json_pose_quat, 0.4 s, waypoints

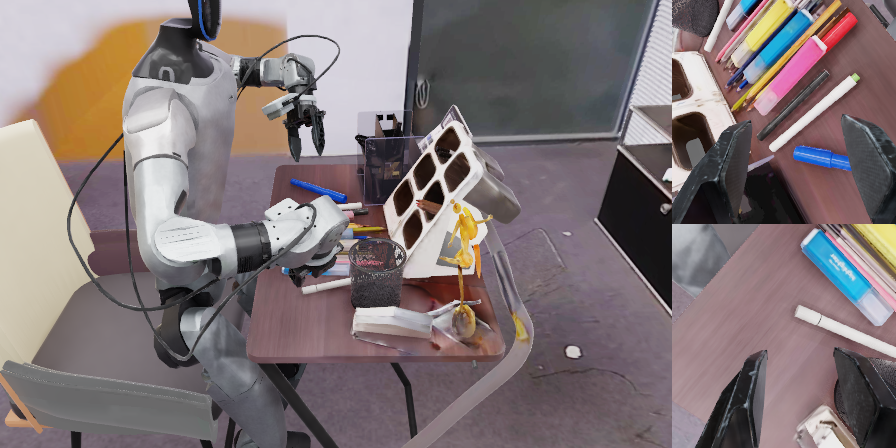R 192 -136 76, -20 45 -87, 71 68 18, 39. L 159 179 120, 17 -64 -75, -77 39 -51, 51. Camera 295 -835 654, -7 82 -57, 100 8 -1
{"right": {"position": [0.192, -0.136, 0.076], "rotation": [0.182, -0.359, -0.898, -0.175], "gripper": 0.039}, "left": {"position": [0.159, 0.179, 0.120], "rotation": [0.077, 0.430, -0.830, 0.348], "gripper": 0.051}}

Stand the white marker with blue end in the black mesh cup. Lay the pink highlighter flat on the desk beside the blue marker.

{"right": {"position": [0.199, -0.123, 0.071], "rotation": [0.104, -0.190, -0.968, -0.123], "gripper": 0.033}, "left": {"position": [0.160, 0.158, 0.112], "rotation": [0.049, 0.314, -0.911, 0.262], "gripper": 0.045}}
